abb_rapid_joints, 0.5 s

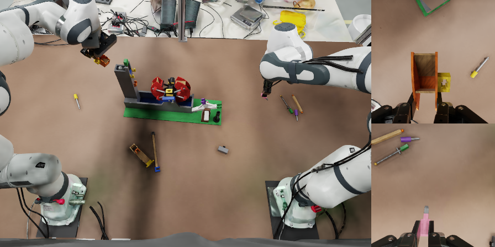R joints 42 -6 -21 -135 -7 120 125, 425 -395 205, -13 -12 -98, -97 23 10, 15. L joints 4 5 -21 -117 21 126 96, 587 413 267, 18 21 -96, -82 57 -3, 32. Camera -186 -5 1092, 45 -1 -90, 1 -100 2
T_ROB_R: MoveAbsJ [41.5,-6.1,-21.4,-134.7,-7.1,119.7,125.3], vmax, fine, tool0;
T_ROB_R: g_MoveTo 14.9;
T_ROB_L: MoveAbsJ [3.5,4.9,-20.8,-116.6,20.6,126.2,96.0], vmax, fine, tool0;
T_ROB_L: g_MoveTo 32.5;

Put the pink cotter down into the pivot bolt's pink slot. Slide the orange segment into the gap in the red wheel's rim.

T_ROB_R: MoveAbsJ [44.8,-12.3,-21.5,-138.9,8.5,128.8,116.5], vmax, fine, tool0;
T_ROB_R: g_MoveTo 0.5;
T_ROB_L: MoveAbsJ [1.6,0.4,-23.0,-110.4,13.7,114.1,94.9], vmax, fine, tool0;
T_ROB_L: g_MoveTo 0.3;
